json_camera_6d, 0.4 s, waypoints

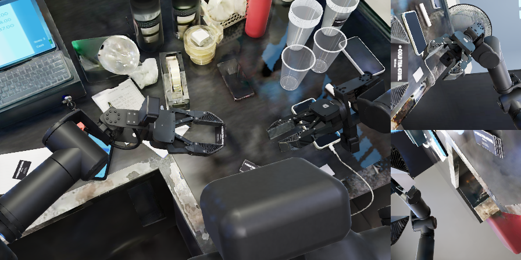R 189 26 915, -90 42 -6, 25 41 -88, 58. L 54 12 911, 97 10 23, -1 93 -36, 54. Camera 981, 0 -48 -88
{"right": {"position": [0.189, 0.026, 0.915], "rotation": [0.345, 0.807, 0.480, 0.251, 0.413, -0.875], "gripper": 0.058}, "left": {"position": [0.054, 0.012, 0.911], "rotation": [0.250, -0.346, -0.904, -0.007, 0.933, -0.359], "gripper": 0.054}}

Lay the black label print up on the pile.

{"right": {"position": [0.273, 0.059, 0.951], "rotation": [0.612, 0.475, 0.633, 0.287, 0.613, -0.737], "gripper": 0.062}, "left": {"position": [0.088, 0.057, 0.951], "rotation": [0.448, -0.561, -0.696, 0.324, 0.828, -0.459], "gripper": 0.047}}
